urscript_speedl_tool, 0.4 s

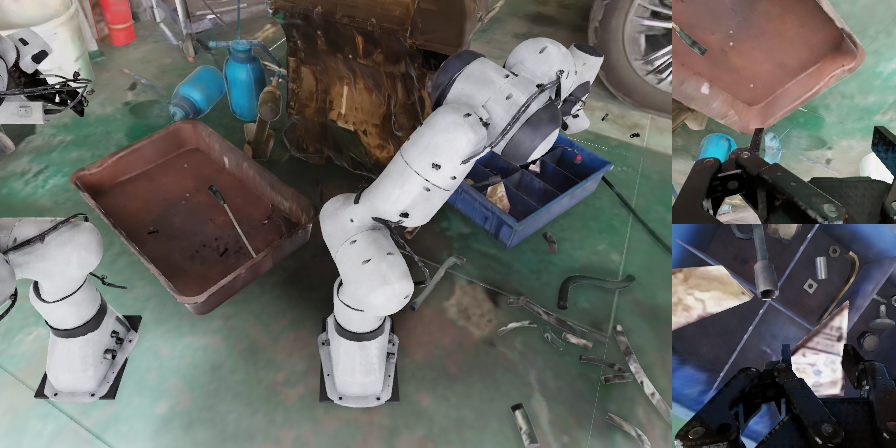R 529 842 1015, -9 99 9, 35 -6 94, 47. L -618 606 896, 1 88 47, -100 2 -1, 88. Camera 991, 0 74 68, 100 0 0

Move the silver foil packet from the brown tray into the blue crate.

speedl(in_tool([0.013, 0.061, 0.087, 0.00, 0.00, 0.00]), a=5) # right
rq_move(219) # right
speedl(in_tool([0.000, 0.000, 0.000, 0.00, 0.00, 0.00]), a=5) # left
rq_move(0) # left
